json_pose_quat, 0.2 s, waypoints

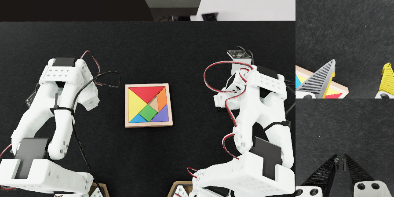R 193 -212 56, 5 -1 -100, 4 -100 1, 0. L 220 121 58, 5 0 -100, 84 55 4, 51. Camera 31 -8 455, 43 -3 -90, -1 -100 2
{"right": {"position": [0.193, -0.212, 0.056], "rotation": [0.003, 0.999, 0.021, 0.025], "gripper": 0.000}, "left": {"position": [0.220, 0.121, 0.058], "rotation": [0.022, 0.476, 0.879, 0.013], "gripper": 0.051}}

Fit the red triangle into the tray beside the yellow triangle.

{"done": true}
